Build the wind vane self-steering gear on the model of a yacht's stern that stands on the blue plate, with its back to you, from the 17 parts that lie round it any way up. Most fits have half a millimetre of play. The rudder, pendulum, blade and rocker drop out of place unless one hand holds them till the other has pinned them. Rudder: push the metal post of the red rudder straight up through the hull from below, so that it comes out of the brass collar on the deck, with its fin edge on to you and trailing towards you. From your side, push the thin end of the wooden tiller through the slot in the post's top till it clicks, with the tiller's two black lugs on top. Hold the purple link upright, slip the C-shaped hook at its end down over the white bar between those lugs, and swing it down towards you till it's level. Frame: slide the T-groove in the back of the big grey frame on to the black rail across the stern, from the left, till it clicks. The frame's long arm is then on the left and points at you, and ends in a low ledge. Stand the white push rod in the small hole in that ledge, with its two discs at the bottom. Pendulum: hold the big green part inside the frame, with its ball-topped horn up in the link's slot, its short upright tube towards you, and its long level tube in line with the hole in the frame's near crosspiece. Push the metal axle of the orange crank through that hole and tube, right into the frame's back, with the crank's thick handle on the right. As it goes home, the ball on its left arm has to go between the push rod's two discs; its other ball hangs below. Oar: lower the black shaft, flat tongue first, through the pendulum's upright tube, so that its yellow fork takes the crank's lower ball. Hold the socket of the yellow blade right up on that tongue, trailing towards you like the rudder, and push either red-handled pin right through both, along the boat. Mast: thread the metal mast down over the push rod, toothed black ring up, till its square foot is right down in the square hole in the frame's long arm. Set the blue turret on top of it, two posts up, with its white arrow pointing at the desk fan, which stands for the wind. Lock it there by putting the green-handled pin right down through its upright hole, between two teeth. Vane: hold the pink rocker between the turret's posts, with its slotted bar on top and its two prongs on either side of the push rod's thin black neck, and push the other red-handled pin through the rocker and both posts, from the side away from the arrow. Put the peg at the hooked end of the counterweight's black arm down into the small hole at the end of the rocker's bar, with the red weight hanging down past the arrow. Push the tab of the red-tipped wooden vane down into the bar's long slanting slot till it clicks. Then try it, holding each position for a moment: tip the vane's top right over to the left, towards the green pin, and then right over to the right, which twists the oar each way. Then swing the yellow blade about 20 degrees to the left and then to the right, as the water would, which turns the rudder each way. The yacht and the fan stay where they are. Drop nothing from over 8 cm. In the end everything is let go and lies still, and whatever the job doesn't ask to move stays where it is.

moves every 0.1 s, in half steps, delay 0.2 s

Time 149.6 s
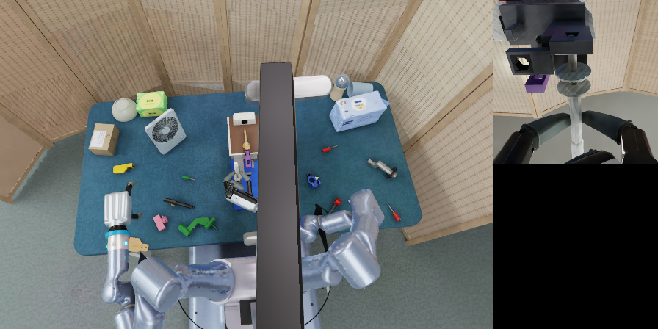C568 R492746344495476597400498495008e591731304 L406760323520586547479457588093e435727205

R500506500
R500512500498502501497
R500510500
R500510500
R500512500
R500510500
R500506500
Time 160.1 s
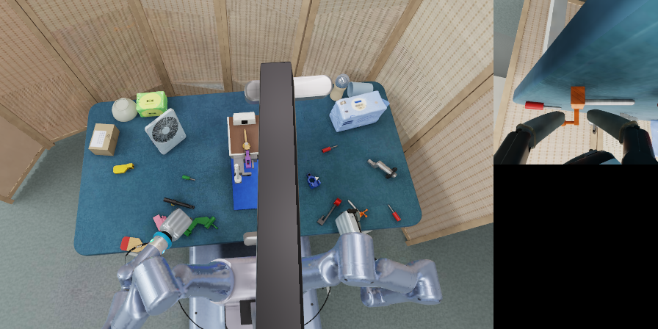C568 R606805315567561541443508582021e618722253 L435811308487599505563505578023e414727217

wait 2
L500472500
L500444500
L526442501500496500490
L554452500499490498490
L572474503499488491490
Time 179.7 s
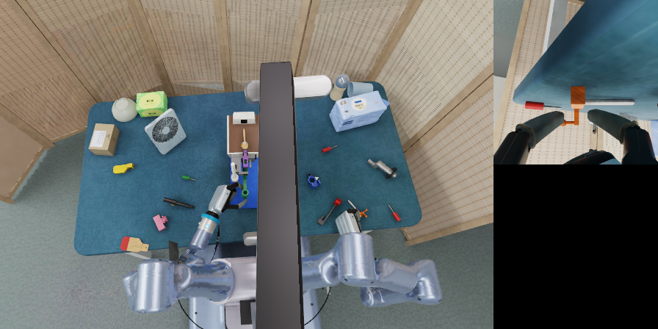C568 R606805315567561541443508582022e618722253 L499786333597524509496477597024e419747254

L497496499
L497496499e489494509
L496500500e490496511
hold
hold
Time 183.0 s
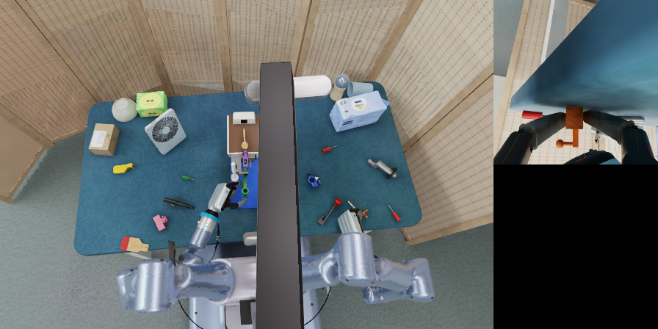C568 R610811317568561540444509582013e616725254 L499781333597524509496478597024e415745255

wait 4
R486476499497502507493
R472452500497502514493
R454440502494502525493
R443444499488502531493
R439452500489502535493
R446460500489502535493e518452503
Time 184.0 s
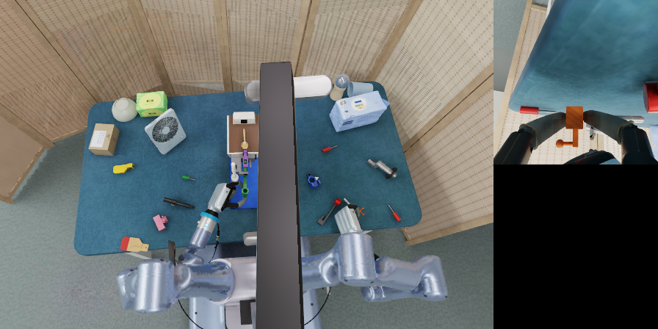C568 R602802318560571537444504583013e621718255 L499781333597524509496478597024e415745255

R450468498489502535493e515456505
R453470500489502535493
R456474501487502533493
R458476500489502532493
R460480499489502535493
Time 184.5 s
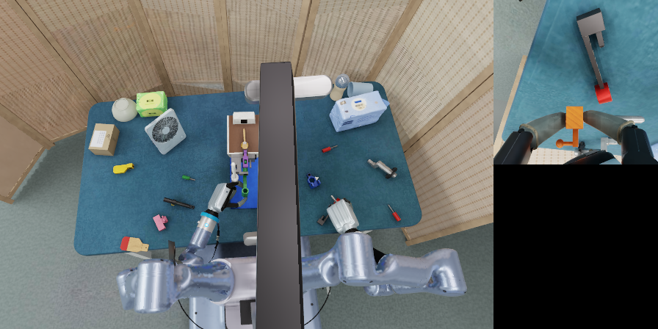C568 R587793318533590527447494585013e625707258 L499781333597524509496478597024e415745255

R460482499489502535493
R461482501489500532493
R461482501489500532493
R462482502490500534493e502486508
R461482501490502534493e501490506
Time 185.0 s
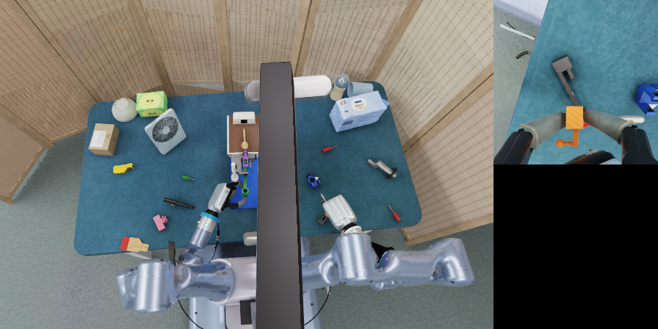C568 R576789318502599516452487587013e627701264 L499781333597524509496478597024e415745255

R466484502491502531493
R465484500490502534493
R465484500490500534493
R466486502490500534493
R466486502492502533493
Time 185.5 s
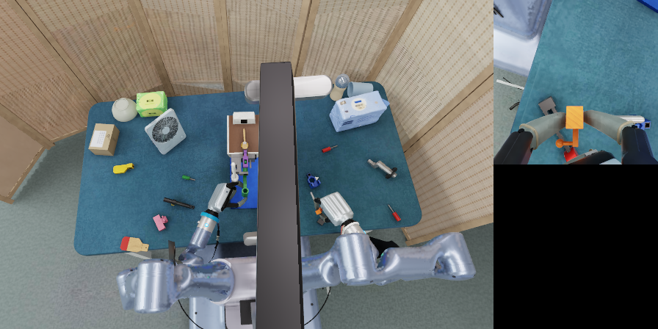C568 R566785318472596507459481589013e627699267 L499781333597524509496478597024e415745255

R463486501490502534493
R462486500490502534493
R462486500490500534493e497520502
R461486498489502535493
R463486501490502534493
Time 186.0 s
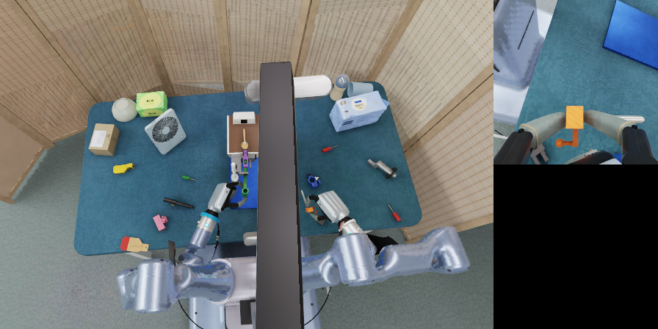C568 R556781319443582499468479592013e626702271 L499781333597524509496478597024e415745255

R462486502491502536493
R461486501491502536493
R460486499490502534493
R460484499490502534493
R458484500491502536493
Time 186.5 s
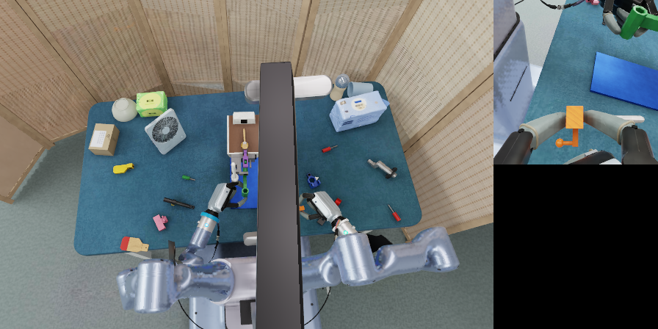C568 R545776319417556493478480596013e624710272 L499781333597524509496478597024e415745255

R457484498491502536493
R455484499491502536493
R455484499490502537493
R453484500490502537493
R453482500490502537493
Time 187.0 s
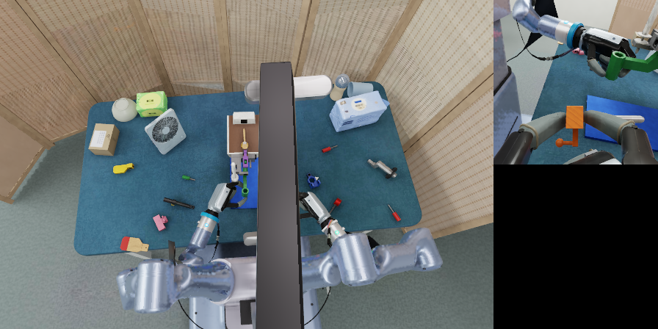C568 R534772319404525491487484598013e619720273 L499781333597524509496478597024e415745255

R452482501490502537493e468548486
R448482503491502536493e465550484
R445480505490502534493
R443478506490504537493
R445478510490504534493
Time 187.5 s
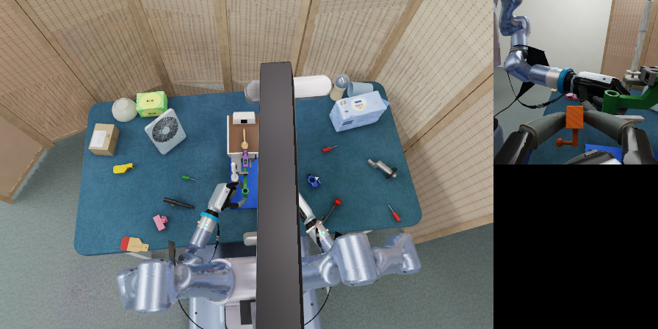C568 R524767319400494492493490599013e612731272 L499781333597524509496478597024e415745255

R452480510492502526493
R461484509495502519493
R472490508497502514493
R479492508497500511493
R484494512498500508493
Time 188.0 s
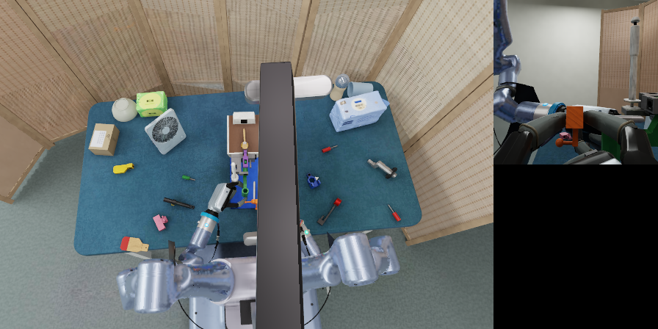C568 R510762322406467496497497600013e602741272 L499781333597524509496478597024e415745255

R486496511
R487494510499502505493
R489494509
R488496507499500505493
R489496509
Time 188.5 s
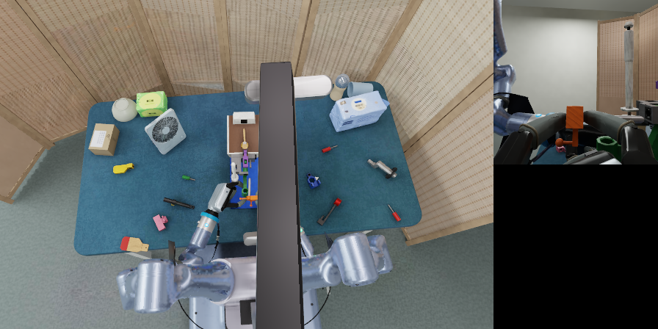C568 R507760324408462497497498600013e598744273 L499781333597524509496478597024e415745255

R491498505
R497498502
hold
hold
hold
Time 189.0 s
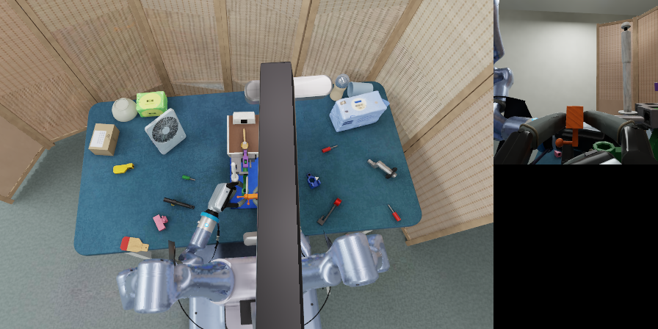C568 R505760325408460497497499600013e596744273 L499781333597524509496478597024e415745255

R498498504501496502493 L502500499
R496498505503492501493 L503498498
R498502504503494498493
hold
hold
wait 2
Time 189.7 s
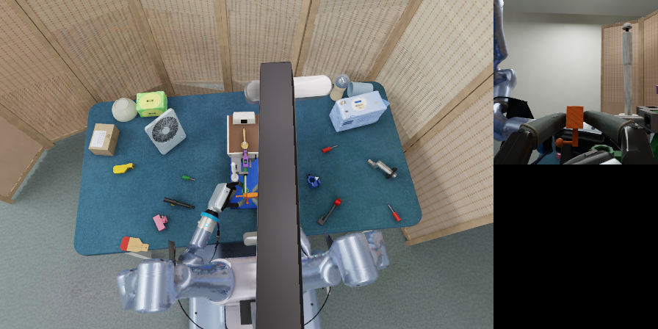C568 R504759326409459493494498600013e596744276 L499781333597524509496478597024e415745254

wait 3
R502502503
R501502506
R501502509
R501500509
R502500511
R499500510
R499500505
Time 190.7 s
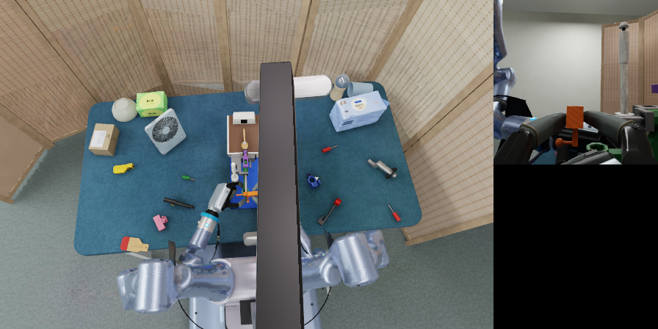C568 R504759327409460493493497600013e597744277 L499781333597524509496478597024e415745254

hold
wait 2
R500502504502500499493
R501502506
R501500506501500502493
R501500506
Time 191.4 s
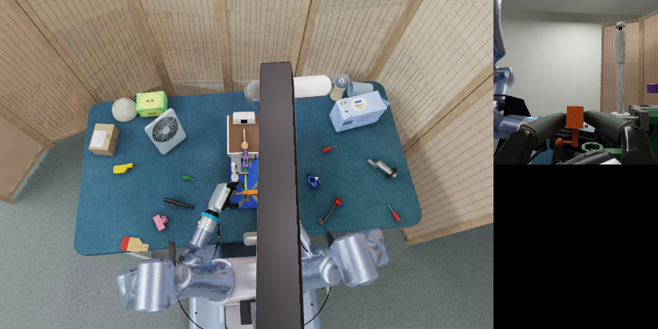C568 R504760329409460492493497600013e596744278 L500781333597524509496478597024e415745254

R501500509
R501500509
R501500506
R500500504
hold
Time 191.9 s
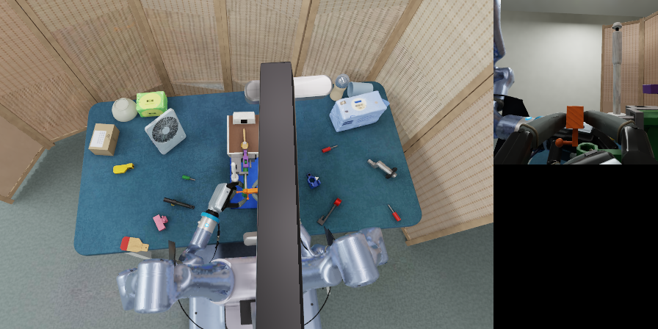C568 R504759330409459492493496600013e596744279 L500781333597524509496478597024e415745254

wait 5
R500500504
R500500512
R501500509
R501500509
R500500512
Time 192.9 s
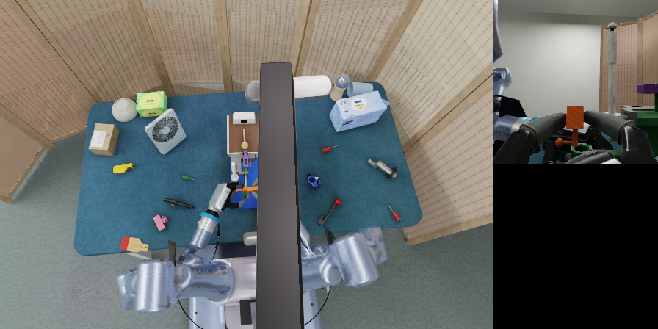C568 R504759332409459493493497600013e596744279 L500781333597524509496478597024e415745254

R500500507
hold
hold
hold
R501502509
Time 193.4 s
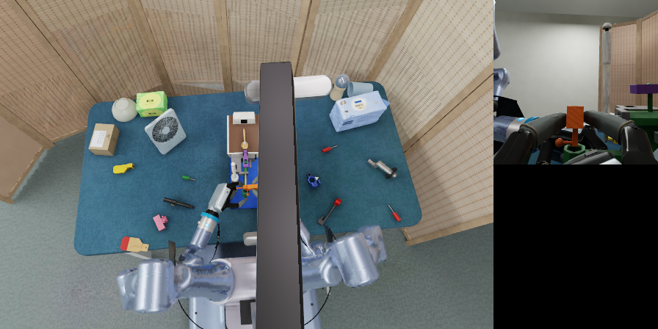C568 R504759334409459493494497600013e595743280 L500781333597524509496478597024e415745254

R500502516
R499502514
R500500512
R500500512
R501502513
R499502514
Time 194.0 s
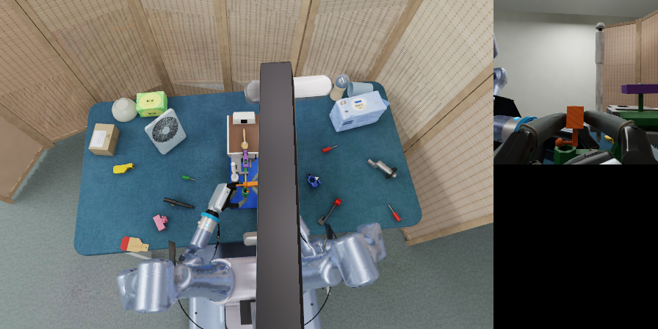C568 R504759336409459492493496600013e595743282 L500781333597524509496478597024e415745254

R500502516
R501502509
hold
hold
hold
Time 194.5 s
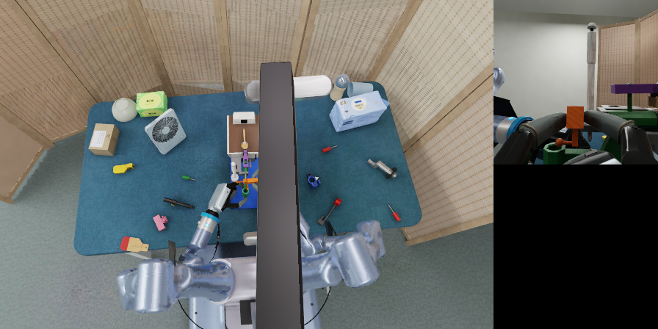C568 R504759339409459492493496600013e595743283 L500781333597524509496478597024e415745254

hold
R500502504499500498493
R500502507500500496493
R501502509
R501502509
R500502512
R500502512
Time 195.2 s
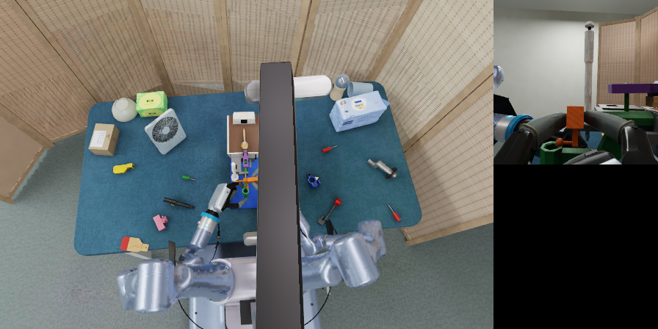C568 R504759340408461492493496600013e595742284 L500781333597524509496478597024e415745254

R501502506
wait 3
R500502504
R500502507
R499502510
R499502510
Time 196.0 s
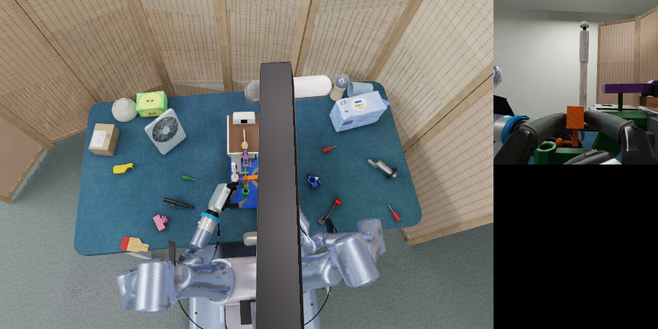C568 R504759342408461492493496600013e595742285 L500781333597524509496478597024e415745254

R501502509
R501502509
R501502506
R500502504
R500502504
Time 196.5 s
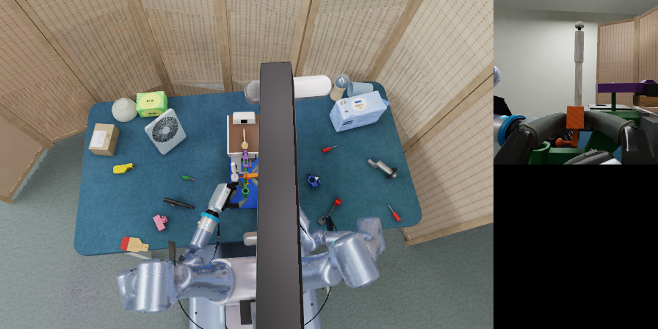C568 R504759344409460492493497600013e595742286 L500781333597524509496478597024e415745254

R500502504
R500502504
R500502504
R500502504
R500502504
R500502504
R502502503
R502502503
R500502504
R500502504
R500502504497502499519
R502502503497502499519
R502502503498502501513
hold
R499496498
R499496498
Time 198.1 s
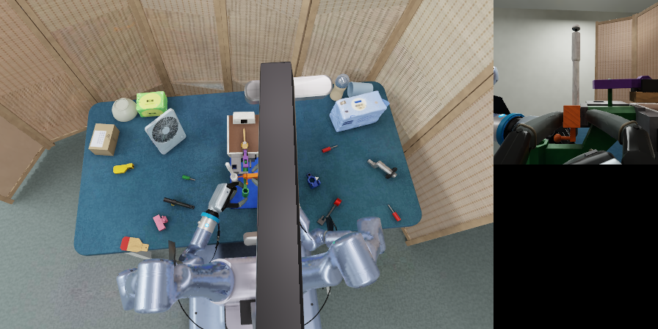C568 R504760345408461493494498600019e595742286 L500781333597524509496478597024e415745254

R505500497
R514504496503498501500
R524512497
R531516500
R531516500 L499500498
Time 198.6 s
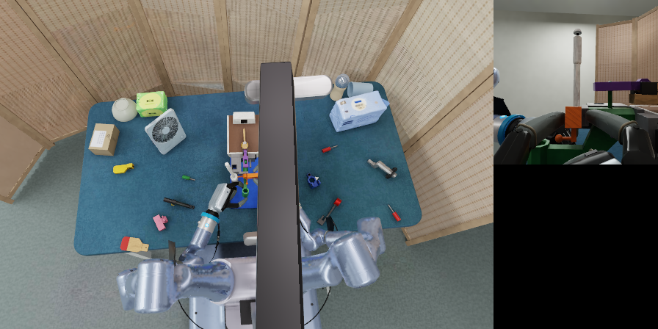C568 R506760344409460493493497600019e595742286 L500781333597524509496478597024e415745254

R529516501 L501500497e496498512
R525512499 L500500496e496498512
R521510499 L500500496
R516510500 L500500496
R509508499 L499502491
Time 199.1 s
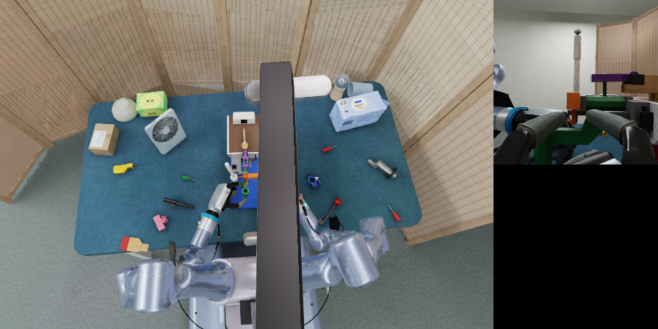C568 R513763345409460492493496600019e597740286 L500781333597524509496478597024e415744255

R503504498 L501502486
L501502486
L501502486
L502502487
L502502487
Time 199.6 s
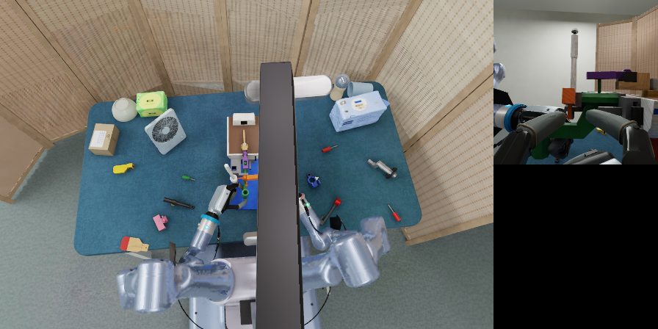C568 R515763345409460492493496600019e597740286 L500781331597524510496478597024e415744255

L503502489
L502502492e496498509
L501502495e497498511
L502502496
L502502496
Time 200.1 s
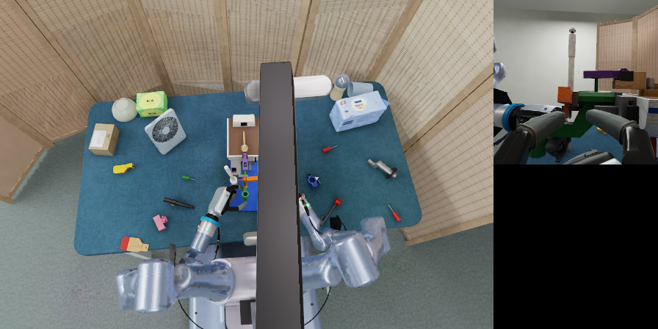C568 R515764345408461492493496600019e598740286 L499780330597524510496478597024e414744254

L502502496
L502502496
L502502496
L502502496
L502502496
L502502496
L502502496
L502502496
L502502499
L500500500500500500490
L500500500500500500519
L500500500500500500519
L500500500500500500514
L495502503500498500505
